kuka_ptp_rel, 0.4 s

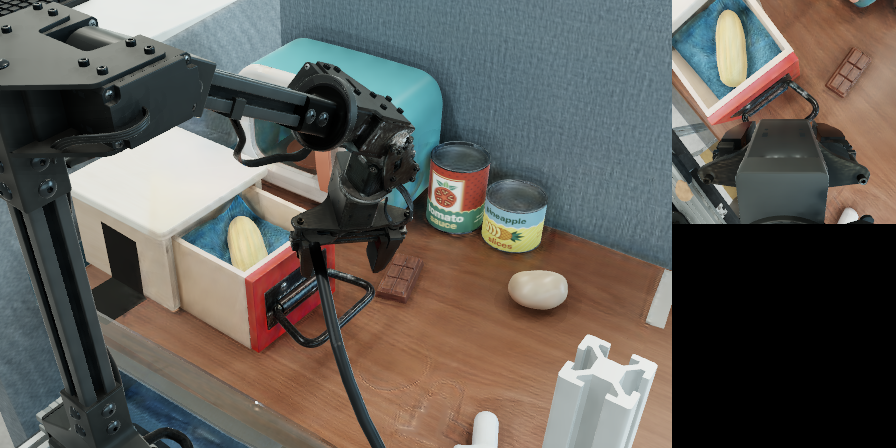R joints -2 0 31 24 57 -66, 276 41 101, 10 29 -95, 79 -60 -10, 56. Camera -166 -294 532, 64 50 -58, 61 -79 0

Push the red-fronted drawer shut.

PTP_REL {A1 1.72, A2 3.62, A3 3.00, A4 11.00, A5 -2.90, A6 -22.06}
